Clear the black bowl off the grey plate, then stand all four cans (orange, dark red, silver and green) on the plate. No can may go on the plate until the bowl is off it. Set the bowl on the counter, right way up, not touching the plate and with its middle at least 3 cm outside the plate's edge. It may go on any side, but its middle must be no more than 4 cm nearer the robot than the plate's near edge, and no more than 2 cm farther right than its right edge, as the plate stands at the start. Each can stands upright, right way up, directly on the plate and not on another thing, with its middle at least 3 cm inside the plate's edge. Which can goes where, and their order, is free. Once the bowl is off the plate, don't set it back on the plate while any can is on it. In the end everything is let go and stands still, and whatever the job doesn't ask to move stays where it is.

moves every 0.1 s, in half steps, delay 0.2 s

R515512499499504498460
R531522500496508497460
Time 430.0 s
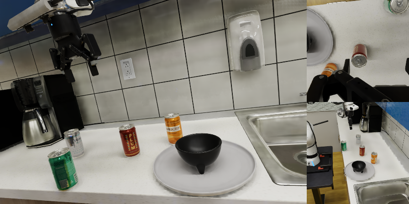C509 R451497373508600504407506537087e428413253

R573552499492516493462
R612578499490526489472
R640600501487532487482
R652612499484536486492
R654616503484538486500
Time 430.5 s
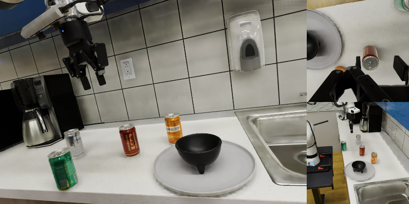C509 R463506372512599499412511545047e429411259

R653616506484538486500
R651614506484538486500
R651610511484536486500
R638596515485534488500
R624586520487530488500
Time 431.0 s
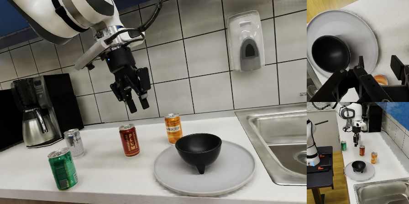C509 R491527368520597485426525562048e437409279

R590560522492522493500
R563536522495514494500
R537514519498508496500
R522498518500506496500
R515492512502504495500
